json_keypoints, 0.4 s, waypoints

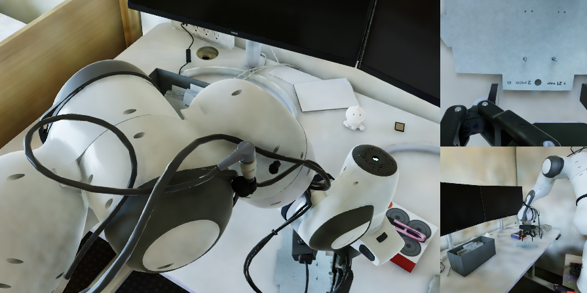R 453 -369 17, -1 0 -100, 97 26 0, 88. Camera -72 -336 915, 62 25 -74, 38 -93 0
{"arm": {"points": [453.9, -369.4, 136.6, 400.9, -382.8, 16.8, 505.5, -354.9, 16.3]}}

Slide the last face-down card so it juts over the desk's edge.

{"arm": {"points": [452.9, -368.9, 121.6, 400.3, -382.0, 1.7, 505.0, -354.8, 1.6]}}
